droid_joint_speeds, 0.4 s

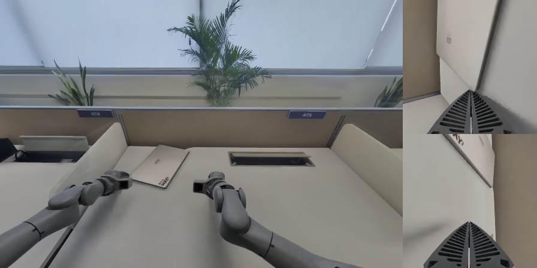R joints -34 -21 -57 -105 -65 -56 40, 615 -17 60, 80 10 -59, 60 -4 80, 0. L joints 45 54 25 -85 33 11 -18, 668 431 15, 81 2 -59, -59 -1 -81, 0. Base. Camera 49 24 670, 85 1 -53, 1 -100 0

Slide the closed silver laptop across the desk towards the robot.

[0.09, 0.16, -0.04, 0.18, 0.00, -0.01, -0.01, 1.00, 0.05, 0.01, -0.01, -0.07, 0.00, 0.01, 0.00, 1.00, 0.000, 0.000, 0.000]
